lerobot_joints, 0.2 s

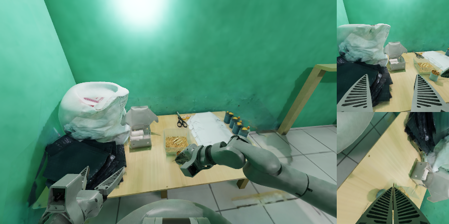R joints -34 -56 -45 -132 -45 -11 53, 477 -21 112, 49 46 -74, 48 56 67, 0. L joints 127 -3 -9 -163 -5 18 -7, 337 256 231, 93 -1 -37, -1 -100 0, 119. Base. Camera 37 27 678, 84 0 -54, 0 -100 0
{"right_j1.pos": -34.1, "right_j2.pos": -56.4, "right_j3.pos": -45.0, "right_j4.pos": -131.9, "right_j5.pos": -44.6, "right_j6.pos": -11.3, "right_j7.pos": 53.0, "right_grip.pos": 0, "left_j1.pos": 126.6, "left_j2.pos": -3.1, "left_j3.pos": -8.6, "left_j4.pos": -163.0, "left_j5.pos": -5.4, "left_j6.pos": 17.9, "left_j7.pos": -6.5, "left_grip.pos": 99, "forward.pos": 0.0, "left.pos": 0.0, "turn_left.pos": 0.0}

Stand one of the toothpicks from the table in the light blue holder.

{"right_j1.pos": -29.5, "right_j2.pos": -57.1, "right_j3.pos": -48.4, "right_j4.pos": -130.9, "right_j5.pos": -52.6, "right_j6.pos": -3.6, "right_j7.pos": 54.3, "right_grip.pos": 0, "left_j1.pos": 126.6, "left_j2.pos": -3.1, "left_j3.pos": -8.6, "left_j4.pos": -163.0, "left_j5.pos": -5.4, "left_j6.pos": 17.9, "left_j7.pos": -6.5, "left_grip.pos": 99, "forward.pos": -0.2, "left.pos": -0.1, "turn_left.pos": 0.0}
